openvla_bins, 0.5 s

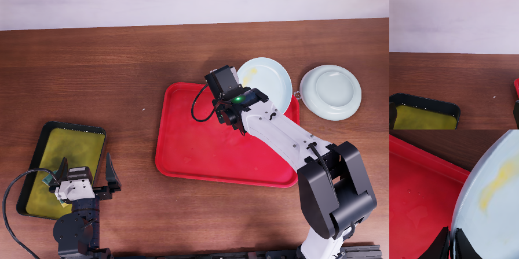R 112 -76 894, 14 -18 97, 93 -32 -19, 4. L -248 72 746, -12 -89 43, 99 -11 5, 96. Camera 902, 0 -37 -93

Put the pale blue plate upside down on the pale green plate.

128 128 128 128 128 128 0 128 128 128 128 128 128 255
